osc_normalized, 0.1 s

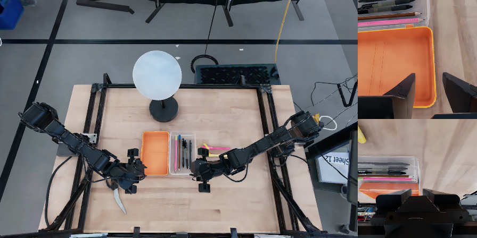R -113 -47 76, 2 67 -74, -100 0 -2, 21. L -113 161 75, 10 -61 -78, -99 -2 -12, 30. Camera -296 2 1033, 41 1 -91, 1 -100 -1

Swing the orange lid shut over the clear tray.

[0.000, 0.025, -0.068, 0.000, 0.000, 0.000, 0.10, -0.008, -0.031, -0.050, -0.001, -0.006, 0.010, 0.24]
